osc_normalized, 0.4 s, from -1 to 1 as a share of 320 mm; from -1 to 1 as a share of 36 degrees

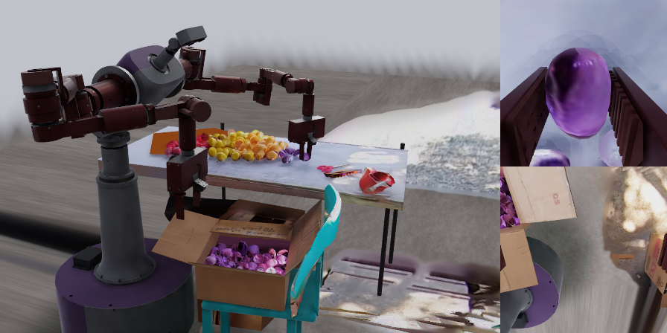R 381 -410 122, -1 -3 -100, -1 -100 3, 92. L 517 388 37, -2 -1 -100, -56 -83 2, 30. Camera 1006 -1613 738, -32 88 -34, 94 34 0

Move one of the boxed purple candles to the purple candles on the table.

[0.000, 0.000, 0.000, 0.000, 0.000, 0.000, -1.00, -0.019, 0.075, -0.003, 0.002, -0.023, -0.110, 1.00]
